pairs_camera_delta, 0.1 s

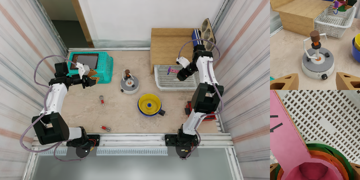R 318 -103 973, -17 26 95, 73 -61 30, 66. L -226 -82 864, 87 -22 44, 43 78 -45, 38. Camera 960, -1 -48 -88

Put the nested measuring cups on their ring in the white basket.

R: position x=+24 y=-15 z=-9 rotation rx=+0.7 ry=-2.6 rz=+0.4 grip=-6 | L: rotation rx=+0.1 ry=+0.0 rz=+0.0 grip=+1
